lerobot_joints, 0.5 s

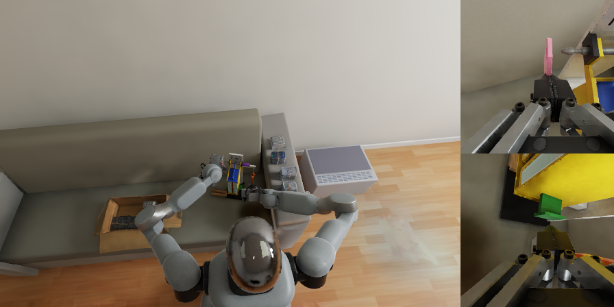R joints 1 45 -71 99 23 -35 -1, 534 -70 161, 58 32 -75, 81 -12 57, 0. L joints 1 -58 40 -92 -102 41 -54, 640 70 297, 60 -17 -78, -26 -97 0, 3. Camera -102 50 1534, 56 -3 -83, -9 -100 -3
{"right_j1.pos": 1.1, "right_j2.pos": 45.4, "right_j3.pos": -70.9, "right_j4.pos": 99.4, "right_j5.pos": 22.9, "right_j6.pos": -34.9, "right_j7.pos": -0.9, "right_grip.pos": 0, "left_j1.pos": 0.5, "left_j2.pos": -57.9, "left_j3.pos": 39.8, "left_j4.pos": -92.3, "left_j5.pos": -102.4, "left_j6.pos": 40.9, "left_j7.pos": -54.2, "left_grip.pos": 3}

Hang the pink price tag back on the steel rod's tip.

{"right_j1.pos": 1.1, "right_j2.pos": 45.4, "right_j3.pos": -70.9, "right_j4.pos": 99.4, "right_j5.pos": 22.9, "right_j6.pos": -34.9, "right_j7.pos": -0.9, "right_grip.pos": 0, "left_j1.pos": -6.1, "left_j2.pos": -59.4, "left_j3.pos": 49.1, "left_j4.pos": -89.9, "left_j5.pos": -107.0, "left_j6.pos": 35.7, "left_j7.pos": -52.8, "left_grip.pos": 0}
